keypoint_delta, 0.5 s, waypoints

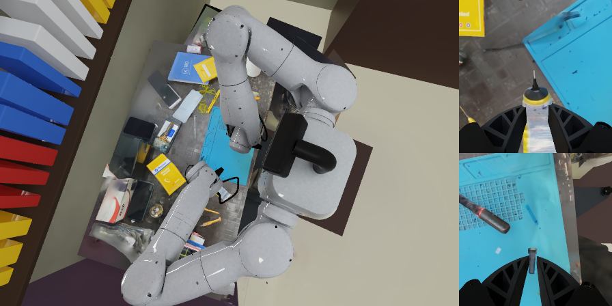R 61 1029 212, 6 99 13, 91 0 -41, 10. L -77 1029 46, 0 100 1, 72 0 69, 27. Camera 1091, 0 99 16, 100 0 0

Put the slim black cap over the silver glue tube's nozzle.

R458470511503485362487479377 L500500500480500481520500519
